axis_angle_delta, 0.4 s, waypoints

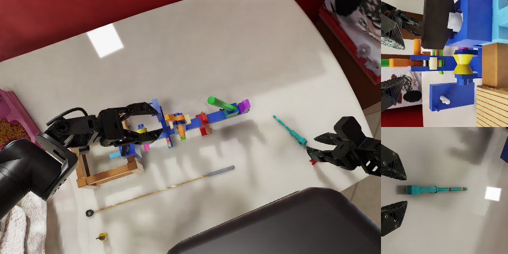R 194 -398 49, 42 19 -89, 42 -91 1, 36. L 387 42 198, -2 -86 -51, 100 -2 0, 47. Camera 168 29 942, 23 -8 -97, -33 -94 0

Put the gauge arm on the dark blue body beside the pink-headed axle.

right position: 1.4 0.8 -3.8; rotation: 0.21 -0.96 -0.21 2.6; gripper: 3.5
left position: 0.0 0.0 0.0; rotation: 0.80 -0.19 -0.57 0.1; gripper: 4.8
